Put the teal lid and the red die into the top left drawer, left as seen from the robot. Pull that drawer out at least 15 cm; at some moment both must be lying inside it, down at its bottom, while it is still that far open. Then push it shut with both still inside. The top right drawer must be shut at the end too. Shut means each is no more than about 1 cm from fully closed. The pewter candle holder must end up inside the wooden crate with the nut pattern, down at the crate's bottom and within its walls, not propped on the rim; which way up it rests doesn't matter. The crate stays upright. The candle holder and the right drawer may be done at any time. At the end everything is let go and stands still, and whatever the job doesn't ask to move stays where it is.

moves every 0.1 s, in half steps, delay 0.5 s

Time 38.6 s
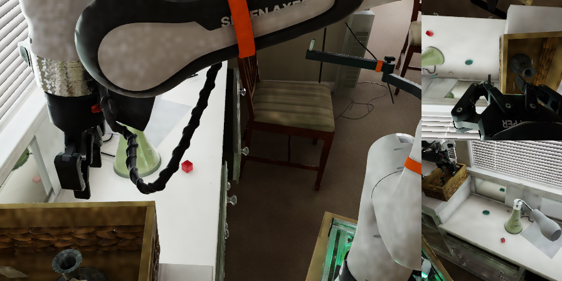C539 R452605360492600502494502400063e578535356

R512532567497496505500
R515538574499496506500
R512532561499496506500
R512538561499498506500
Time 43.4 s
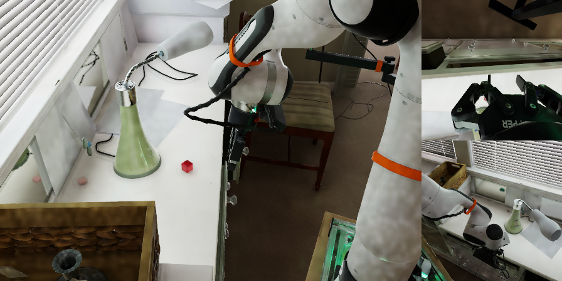C539 R515682455479597486491484402063e561540383

R516580560501496506500
R510590558500496508500
R506580551501496506500
R504588550501498506500
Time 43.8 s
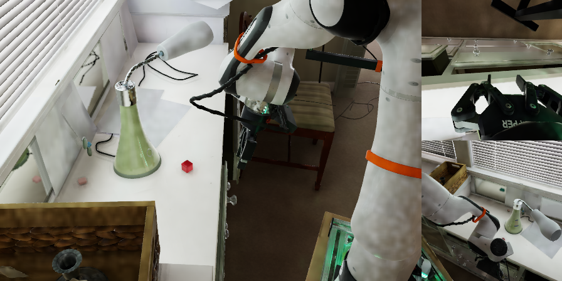C539 R522688462475595483494481402063e558543390

R498594549502498507500
R496598549502498509500
R497588545502498507500
R499584545505500505500
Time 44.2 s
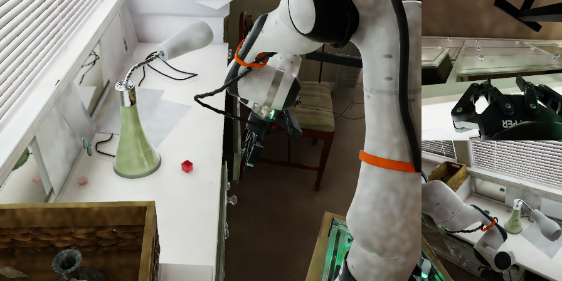C539 R526697467473595482496480402063e553549399

R498576543505500505500
R494568540505500505500
R495560538505500505500
R496554534505500503500
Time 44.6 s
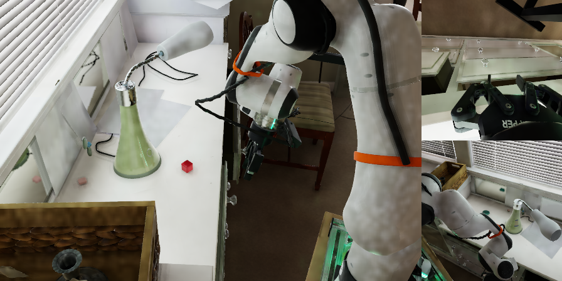C539 R527708470470594481497479402063e550556407

R496546532505500503500
R497542530505500503500
R497538528505500503500
R498538526505500505500
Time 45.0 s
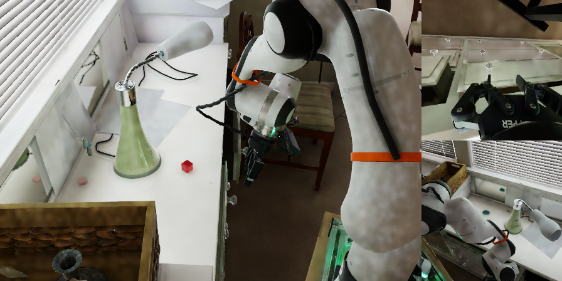C539 R527717473469593480498479402063e548563414

R498538526505500505500
R498534524505500503500
R497530522505502503500
R495524519505502503500
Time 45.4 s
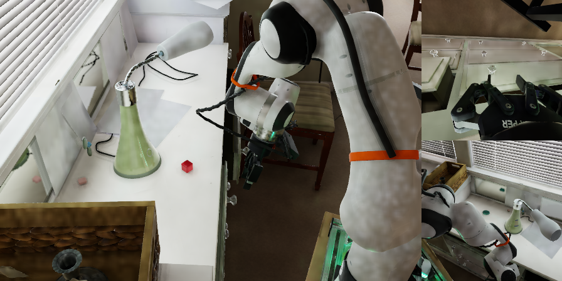C539 R527721475469593480498479402063e547567417

R496520517505502503500
R496518517
R498518518
R499516514
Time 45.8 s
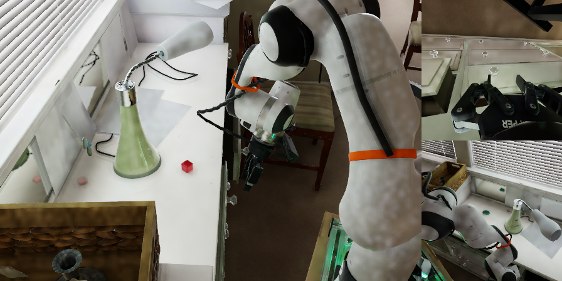C539 R528724476468593480498479402063e547569419

R500512510
R501508506
hold
hold
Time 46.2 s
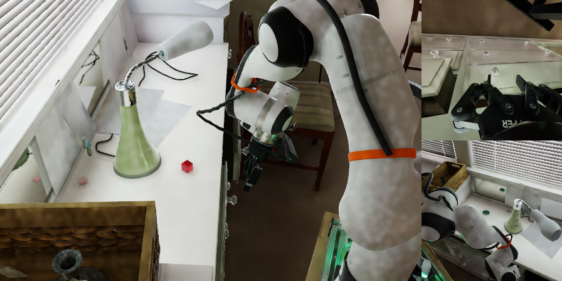C539 R527725477468593482498480402063e547570419

R498496500
R499496498
R500496498
R501496496
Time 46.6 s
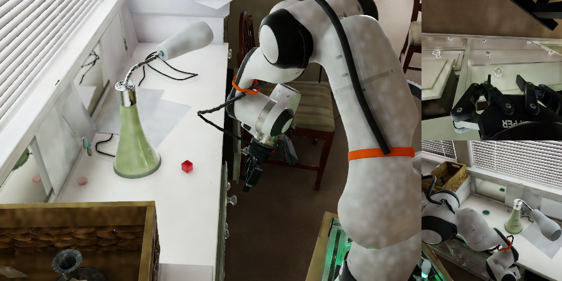C539 R527727478467593483498481402063e548571421

R501496496
R501496496
R501496496
R501496496
R501496496
R501496496
R501496496
R501496496
R501496496
R501496496
R500498498
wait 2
R490520500
R480540499
R471558499
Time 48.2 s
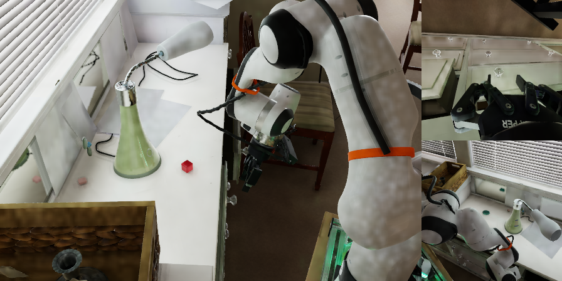C539 R527727478467593483498481402063e548571421

R471572501
R476568506
R481566512
R484560515
R484554515
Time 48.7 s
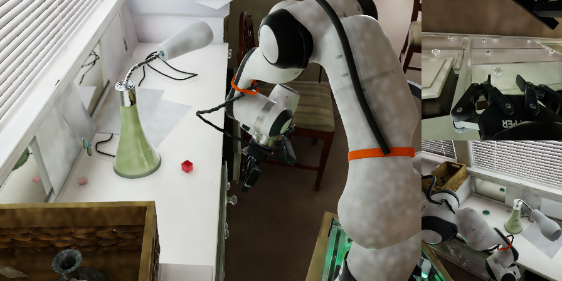C539 R526728478466593483498481402063e547572421

R486550515
R488542514
R488540514
R488540514
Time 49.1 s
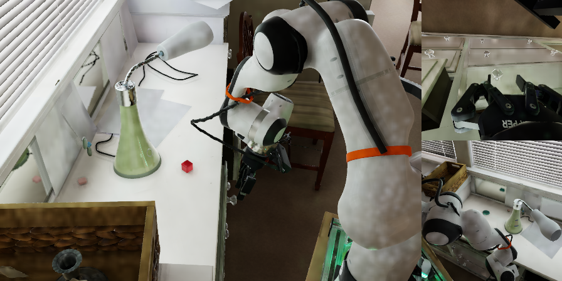C539 R523734475467593483497481402063e545576423

R486540513
R489540512
R491536512
R492532515
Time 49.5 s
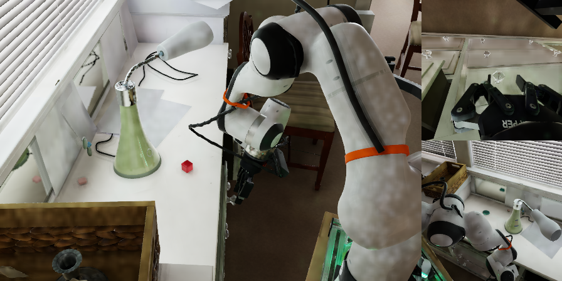C539 R521738475467593483497481402063e544579424

R494528515
R494524515
R494524515
R495524513
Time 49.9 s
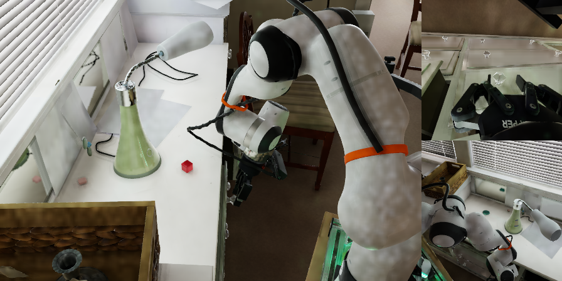C539 R521740475468593483497481402063e543581425

R495522511
R498518508
R499510506
R499502504
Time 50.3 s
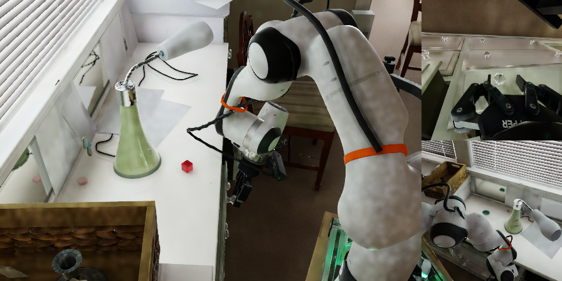C539 R520741475468593483497481402063e543582425

R500496502
R498494500
R499494498
R499494496
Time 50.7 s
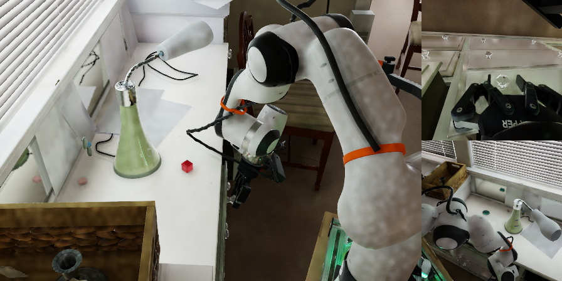C539 R520744476467593483498481402063e543584426

R501494496
R501494496
R501494496
R501494496
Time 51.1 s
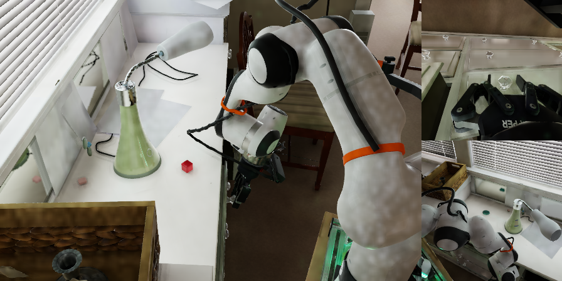C539 R520744477467593483498481402063e543585427

R501494496
R501494496
R501494496
R501496496
R501496494
R501498496
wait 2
R500500500500498500460
R500500500500498500460
R500500500500498500460
R500500500500498500460
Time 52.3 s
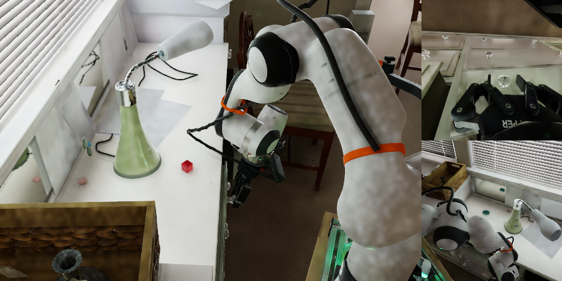C539 R520744477467593483498481402063e544585427

R500500500500498500460
R501500502500500500465
R501500502500500500465
R500500502500500500465
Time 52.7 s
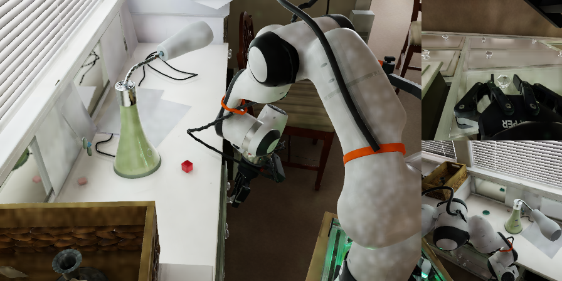C539 R520744477467593483498481402045e544584427

R500500502
R501500502
R500500502
hold
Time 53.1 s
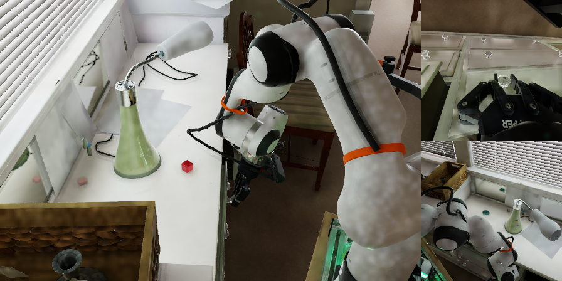C539 R520744476466593483498481402035e544584427

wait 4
R515500499
R529500499
R559500496
R588500493
R590500493
R605500493
R613500491
R592500494
R595500492
R597500493
R581500495
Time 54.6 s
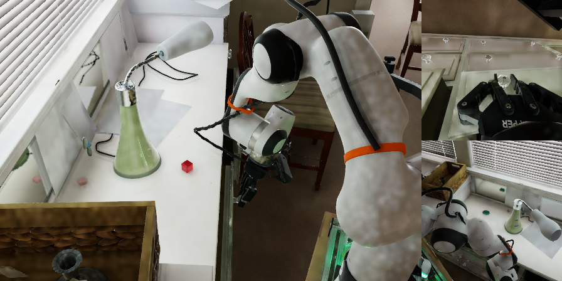C539 R526744476466593483498481402035e547583428

R581500495
R576500494
R571500495
R565500495
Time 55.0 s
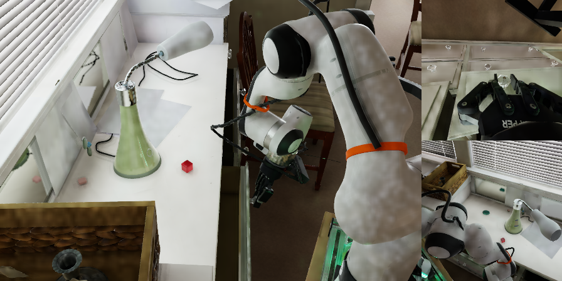C539 R539744475466593483498481402035e552582429

R548500497
R542502498
R537502499
R537502499
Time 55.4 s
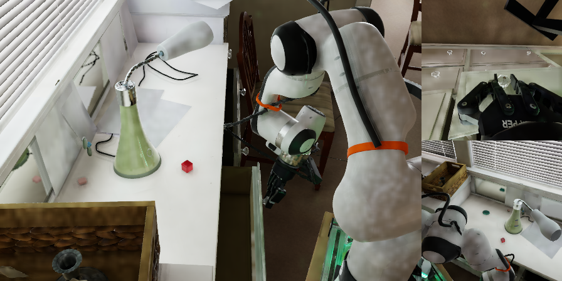C539 R548744474466593483498481402035e556581430

R540502497
R542502498
R544502498
R540502497
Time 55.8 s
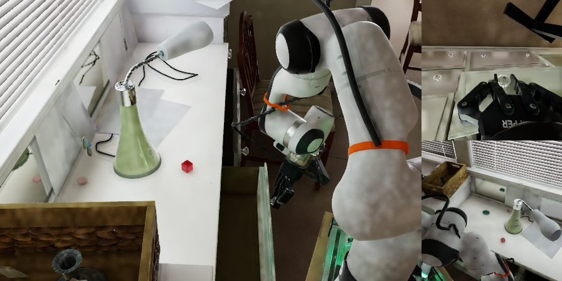C539 R553744473466593483498481402035e558581431

R533502498
R527502498
R523502499
R521502499
